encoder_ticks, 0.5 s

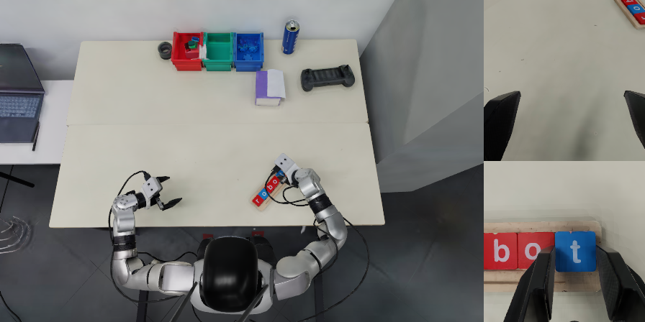R joints -57 -55 47 12 40 52 35, 352 -158 27, 31 39 -87, 75 -66 -2, 31. L joints -4 56 16 0 -27 22 -73, 272 221 102, 44 -75 -50, -84 -54 7, 83. Camera 46 -23 1127, 31 1 -95, 2 -100 -1
1399,1423,2588,2182,2497,2642,2452,31,1997,2689,2226,2053,1739,2303,1213,83

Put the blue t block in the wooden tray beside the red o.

1399,1429,2591,2196,2494,2628,2456,26,1997,2689,2226,2053,1739,2303,1213,83
